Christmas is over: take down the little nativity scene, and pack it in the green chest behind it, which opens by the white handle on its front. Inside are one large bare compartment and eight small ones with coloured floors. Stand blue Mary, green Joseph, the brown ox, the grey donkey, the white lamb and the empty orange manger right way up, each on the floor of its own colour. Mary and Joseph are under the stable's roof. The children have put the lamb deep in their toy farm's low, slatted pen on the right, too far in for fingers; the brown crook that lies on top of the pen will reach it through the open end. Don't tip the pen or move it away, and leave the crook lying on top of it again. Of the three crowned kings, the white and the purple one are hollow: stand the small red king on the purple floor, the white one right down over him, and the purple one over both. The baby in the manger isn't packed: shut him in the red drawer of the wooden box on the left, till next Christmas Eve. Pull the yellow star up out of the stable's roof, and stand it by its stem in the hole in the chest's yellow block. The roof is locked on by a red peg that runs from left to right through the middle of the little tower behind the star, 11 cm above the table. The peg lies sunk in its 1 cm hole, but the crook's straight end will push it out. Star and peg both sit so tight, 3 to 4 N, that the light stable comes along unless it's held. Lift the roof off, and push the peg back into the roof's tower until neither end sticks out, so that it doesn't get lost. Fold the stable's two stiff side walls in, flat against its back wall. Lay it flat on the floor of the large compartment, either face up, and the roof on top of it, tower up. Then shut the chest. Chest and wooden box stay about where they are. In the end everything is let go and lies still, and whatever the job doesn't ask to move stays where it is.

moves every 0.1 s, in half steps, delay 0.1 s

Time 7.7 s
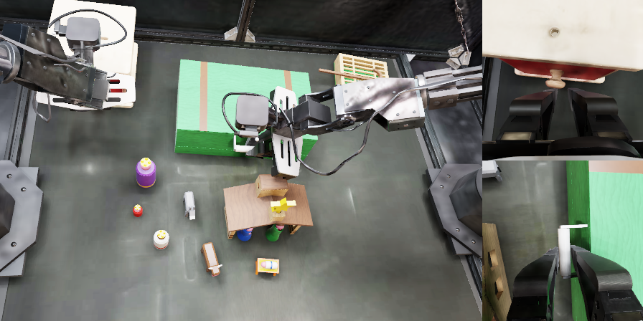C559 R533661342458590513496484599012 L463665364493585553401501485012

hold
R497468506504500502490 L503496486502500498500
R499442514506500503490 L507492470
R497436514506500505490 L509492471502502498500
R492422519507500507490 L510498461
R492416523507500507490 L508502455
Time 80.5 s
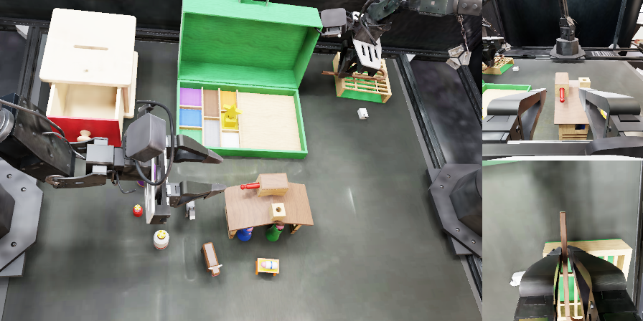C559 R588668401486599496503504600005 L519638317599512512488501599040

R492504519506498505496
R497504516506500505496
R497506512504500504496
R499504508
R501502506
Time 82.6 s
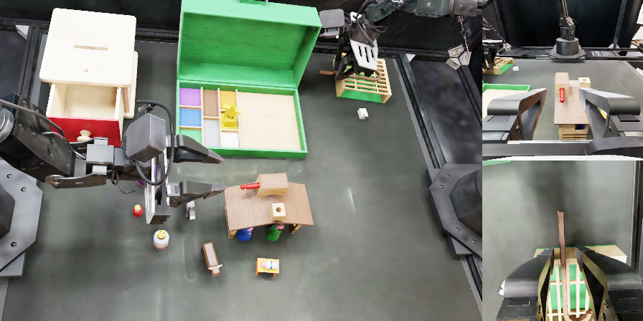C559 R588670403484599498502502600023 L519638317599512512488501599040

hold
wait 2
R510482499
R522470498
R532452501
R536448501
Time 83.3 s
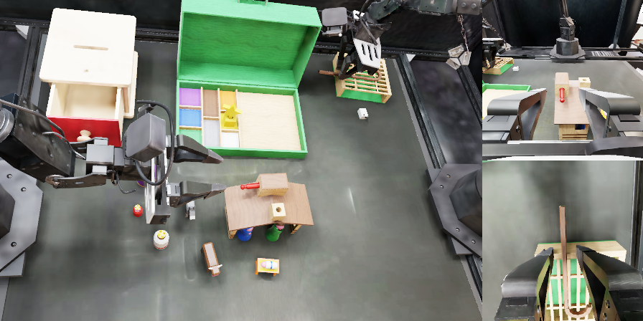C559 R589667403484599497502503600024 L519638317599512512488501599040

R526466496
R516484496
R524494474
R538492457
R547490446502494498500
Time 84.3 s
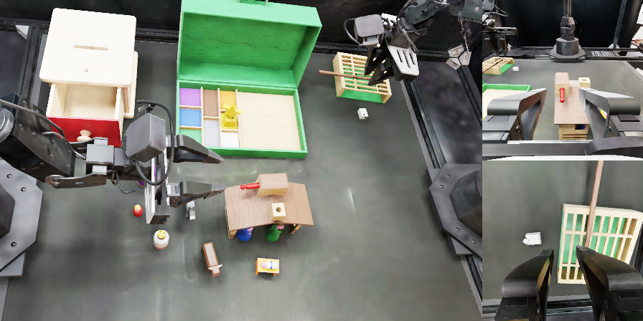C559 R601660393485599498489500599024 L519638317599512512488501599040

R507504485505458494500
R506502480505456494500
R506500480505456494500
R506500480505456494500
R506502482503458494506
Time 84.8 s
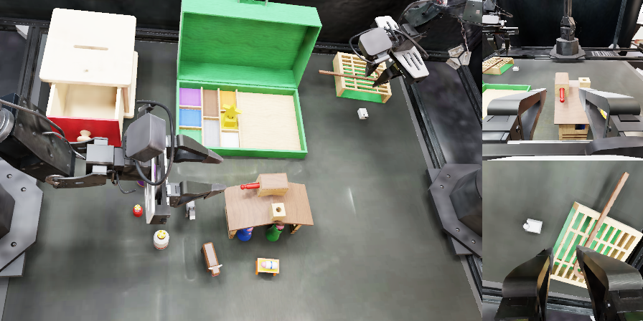C559 R602660392489599499455496589024 L519638317599512512488501599040

R504502480503456494506
R506500482503456494500
R506500482503456494500
R506502482503458494500
R504502480503456494500
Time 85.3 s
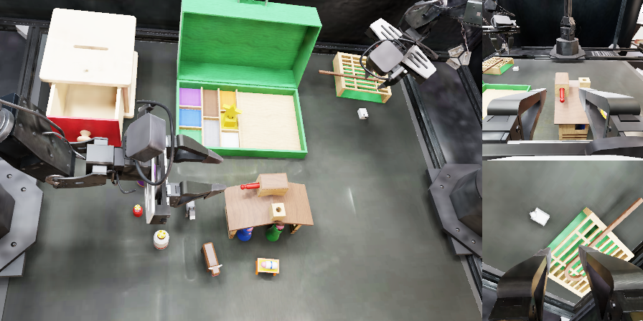C559 R603660391493600499428495570029 L519638317599512512488501599040

R506504480503456494500
R506504480503456494500
R508508481501456494500
R506510480501456494500
R508512481501456492500
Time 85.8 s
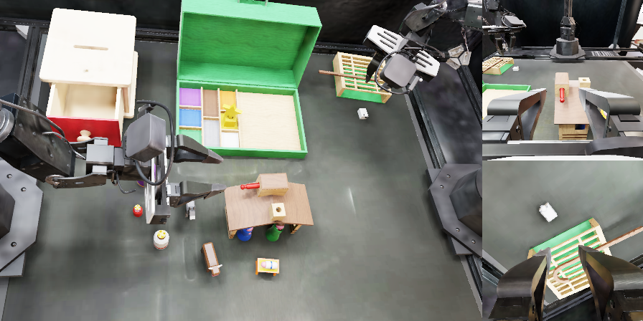C559 R604659389495600500409496542029 L519638317599512512488501599040

R506514480501456492500
R506518480501456492500
R508522481501456494500
R508526483499456494500
R508528483499458492500
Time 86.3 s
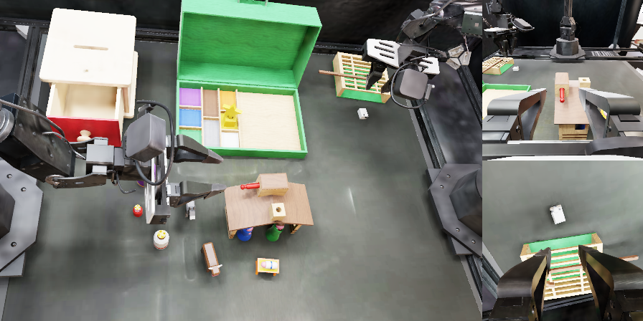C559 R604661387499600502400498509029 L519638317599512512488501599040

R507534485499470494500
R505536484497484494500
R505534486496492496500
R507530487496494496500
R505528486496492496500
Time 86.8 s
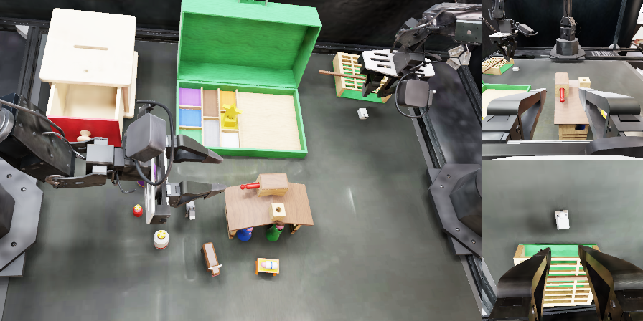C559 R605666387500600502400500494029 L519638317599512512488501599040

R505528486496494496500
R507530487496494496500
R507524487496494496500
R507518487496494496500
R507514487496496496500
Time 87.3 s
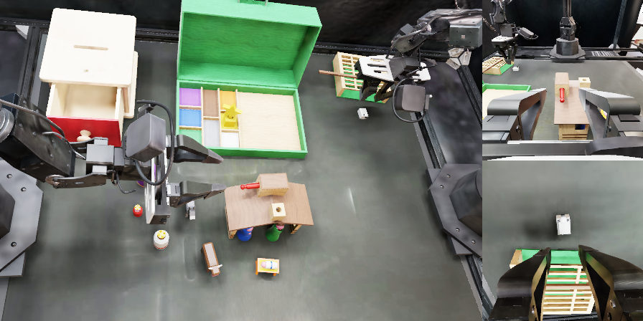C559 R604669387500600502400500491029 L519638317599512512488501599040

R507512487
R507512487
R507512487
R505508488
R503506492
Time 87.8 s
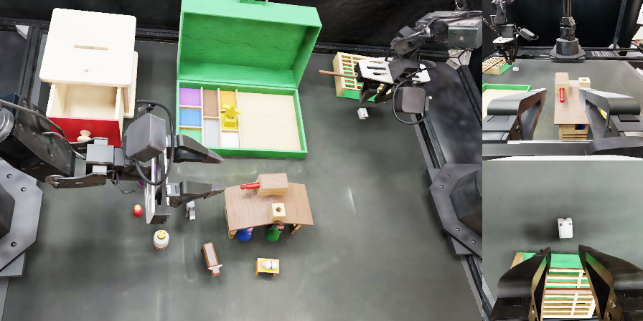C559 R605670386501600501400501490029 L519638317599512512488501599040

R502502496
hold
hold
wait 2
R497504494502494500500
R493506489502490500500
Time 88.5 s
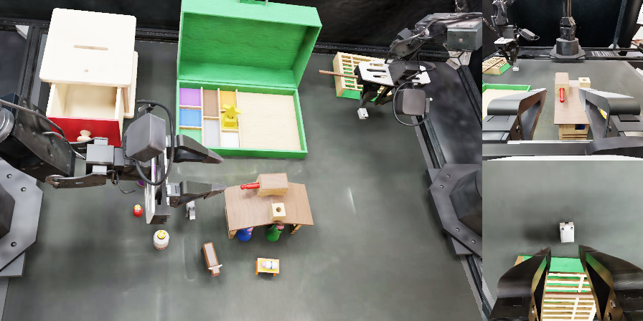C559 R605671385502600501401502489029 L519638317599512512488501599040

R493512491502490500500
R494514495
R500518500
R500518500
R500518502
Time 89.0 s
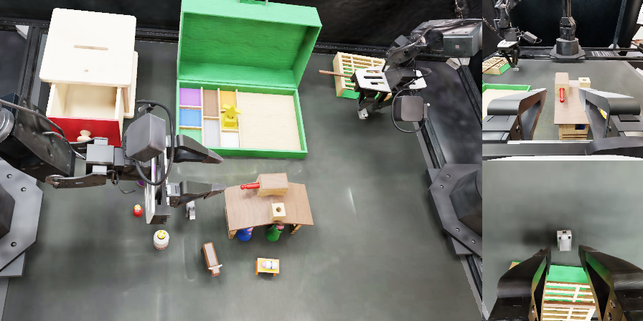C559 R605673383502600501401502485029 L519638317599512512488501599040

R500514502
R502508500
R502504500
hold
hold
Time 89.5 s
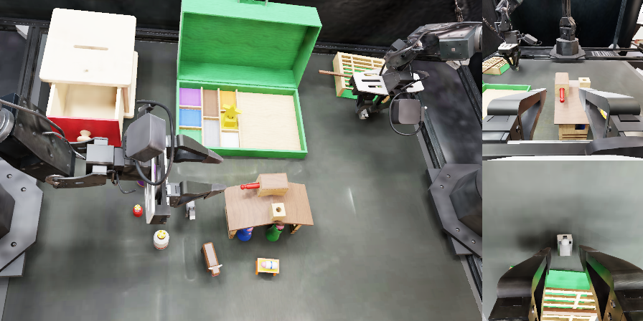C559 R605675383502600501401502484029 L519638317599512512488501599040

hold
R500502502500502500478
R500500502500502502478
R500500502500502500489
R502500500500500500493
R500500500500500500493
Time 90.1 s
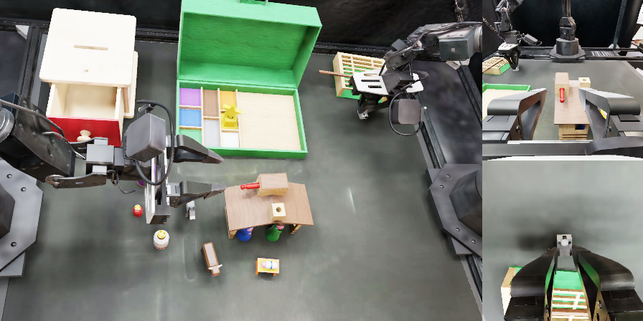C559 R604676383502600501401502484015 L519638317599512512488501599040

R500500500500502500493
R498470498
R498440498
R471436485
R444448471
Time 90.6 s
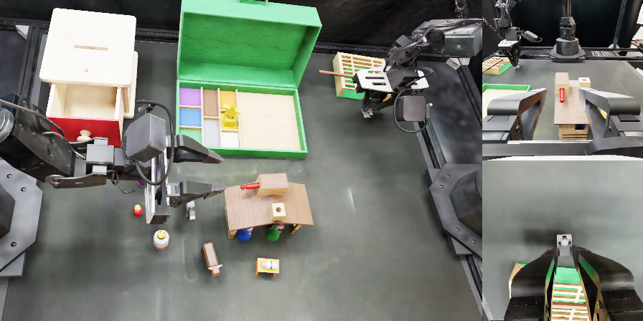C559 R605671382503600500401503485015 L519638317599512512488501599040

R425460459502500504490
R446474471
R448476475
R438478470
R425478459502502502490
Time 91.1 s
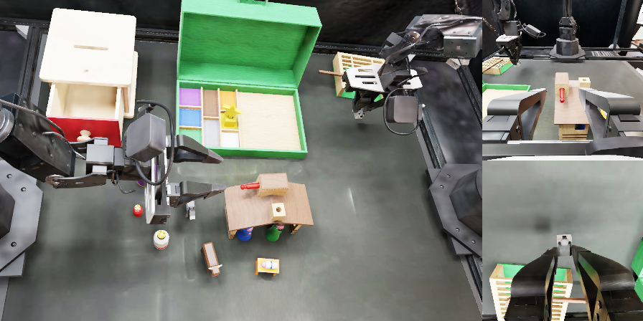C559 R595665375503600500401503487015 L519638317599512512488501599040

R441484468
R442486471
R435484470
R421482463500502502490
R438484470
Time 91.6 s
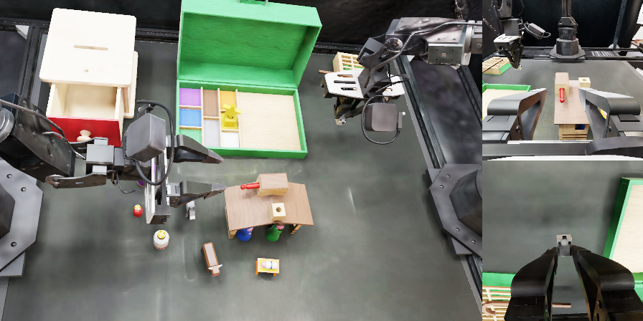C559 R582663368503600501401503488015 L519638317599512512488501599040

R438484474
R428484475
R414482470
R436484476502500504490
R434486478
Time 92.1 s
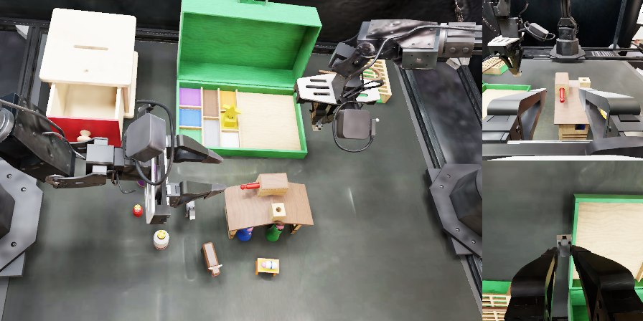C559 R570662362503600500401503489014 L519638317599512512488501599040

R425486485502504504490
R411486480
R433486484
R433488488
R423486491502502504490
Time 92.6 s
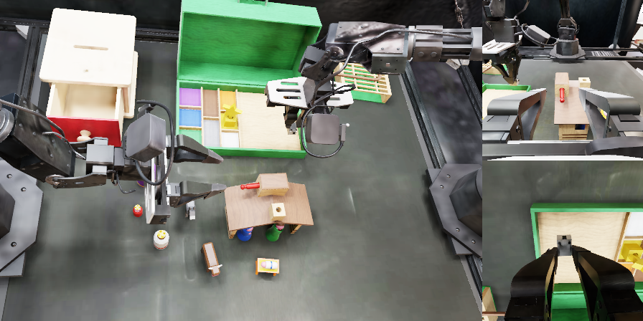C559 R555661358503600501401503490014 L519638317599512512488501599040

R409488490500504504490
R433486488
R435486490
R430488494
R428488493502502504490
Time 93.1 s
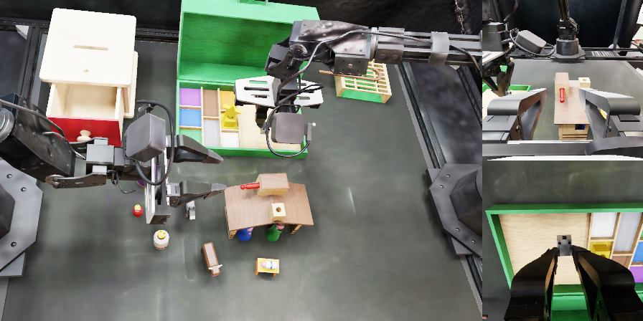C559 R541662358504600500400504492015 L519638317599512512488501599040

R436486492501502506490
R451482491501502506490
R465490493501500506490
R472496495
R476496496501500506490
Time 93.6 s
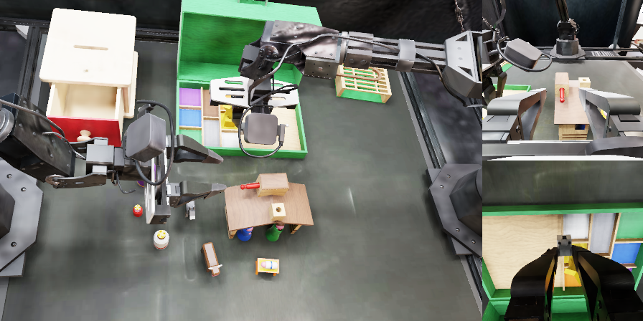C559 R532664357504600500400504493015 L519638317599512512488501599040

R476494494501500506490
R476492494501500506490
R478494494501500506490
R478494494501500506490
R478490494501500506490
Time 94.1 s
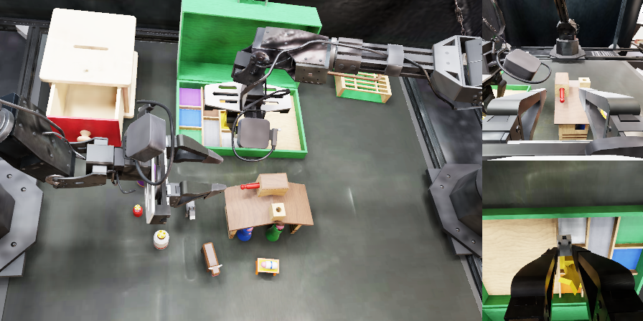C559 R531668357505600501400505493015 L519638317599512512488501599040

R480482494501500508490
R484478495501500508490
R487478493501500506490
R489478493
R487478493499500506490
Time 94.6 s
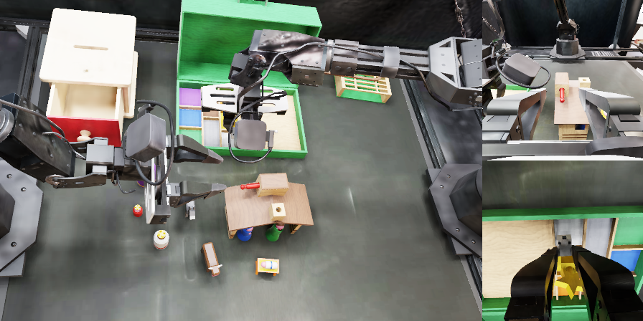C559 R530669358504600501400504493014 L519638317599512512488501599040

R488480495
R492486497
R496488500
R498488500
R498488500
R498490500
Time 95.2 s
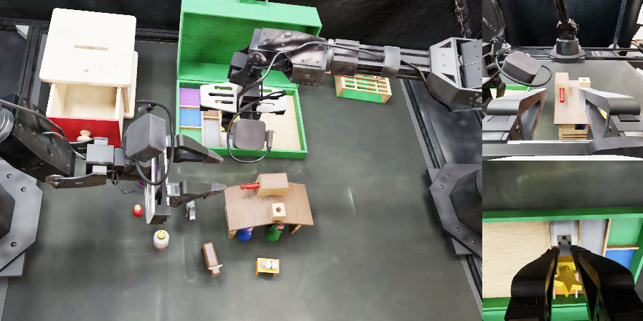C559 R528668357503600500400503493014 L519638317599512512488501599040

R498494500
hold
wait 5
R506506499500500498490
R512512497500500496490
R510526497
